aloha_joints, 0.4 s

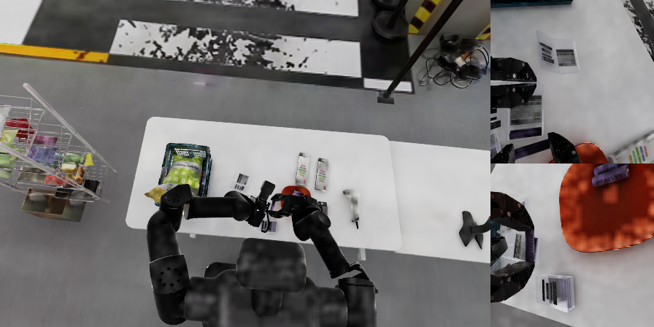R joints -9 -20 30 -98 -151 -32 -62, 392 -55 73, 15 55 -82, -98 19 -5, 48. L joints -62 24 -102 -93 106 21 70, 415 41 78, 47 8 -88, -32 -91 -25, 2. Camera 36 59 1457, 37 2 -93, 8 -100 1
[-1.087, 0.418, -1.784, -1.625, 1.856, 0.368, 1.215, 0.02, -0.162, -0.351, 0.517, -1.710, -2.631, -0.559, -1.076, 0.50]

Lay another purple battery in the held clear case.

[-1.087, 0.418, -1.784, -1.625, 1.856, 0.368, 1.215, 0.00, -0.133, -0.224, 0.499, -1.705, -2.628, -0.670, -0.992, 0.46]
